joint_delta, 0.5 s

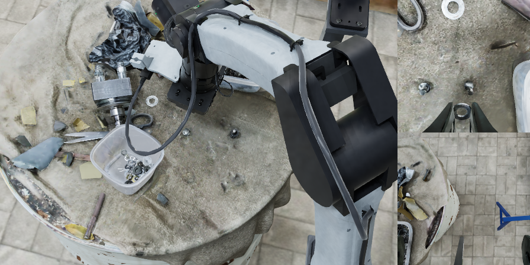R joints -13 77 99 -83 -7 -11, 278 -355 322, 49 0 -87, -1 -100 -1, 98. L joints -49 111 78 -49 0 -36, 259 18 59, 11 -12 -99, -22 -97 9, 16. Camera 177 428 792, 8 -43 -90, -98 -18 0

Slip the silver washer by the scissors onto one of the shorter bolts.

L491509488531508478496
